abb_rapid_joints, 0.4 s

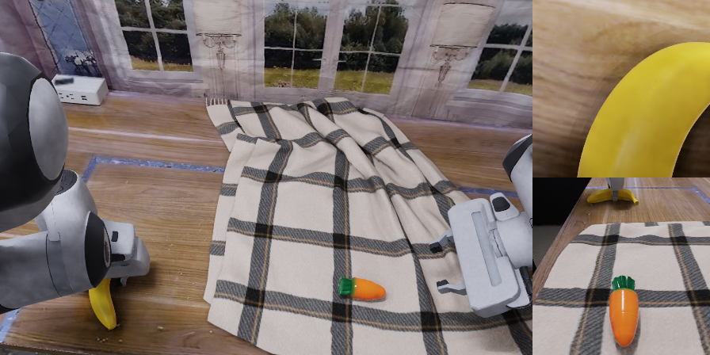R joints 23 23 -38 -133 67 108 -108, 462 -246 130, -1 76 -65, 100 0 -1, 66. L joints 10 26 3 -145 -10 170 56, 426 367 20, 0 0 -100, 20 -98 0, 66. Camera 20 38 794, 68 4 -73, 9 -100 3
T_ROB_R: MoveAbsJ [22.7,22.6,-38.1,-132.6,66.7,108.1,-108.1], vmax, fine, tool0;
T_ROB_R: g_MoveTo 66.1;
T_ROB_L: MoveAbsJ [10.2,25.7,3.3,-145.0,-10.0,170.4,56.1], vmax, fine, tool0;
T_ROB_L: g_MoveTo 66.2;

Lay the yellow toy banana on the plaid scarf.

T_ROB_R: MoveAbsJ [22.8,22.7,-38.1,-132.6,66.5,108.1,-108.0], vmax, fine, tool0;
T_ROB_R: g_MoveTo 65.7;
T_ROB_L: MoveAbsJ [9.8,25.6,3.5,-145.2,-9.9,170.7,55.9], vmax, fine, tool0;
T_ROB_L: g_MoveTo 14.6;
